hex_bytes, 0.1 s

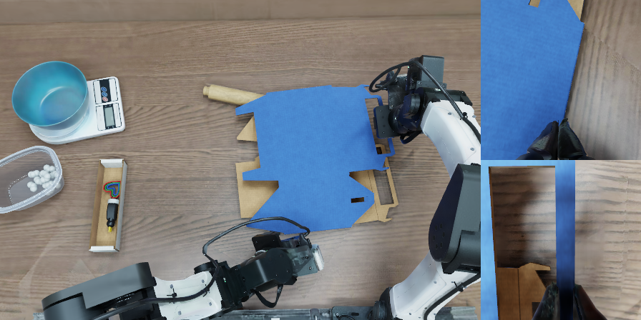R 316 825 397, -4 95 32, 99 1 10, 9. L 107 845 142, 63 57 52, 34 40 -85, 0. Camera 900, -1 93 36, 100 1 0

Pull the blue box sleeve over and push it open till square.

800800800800800800FFF7FB7FE7FE7FA7F97F6FFF
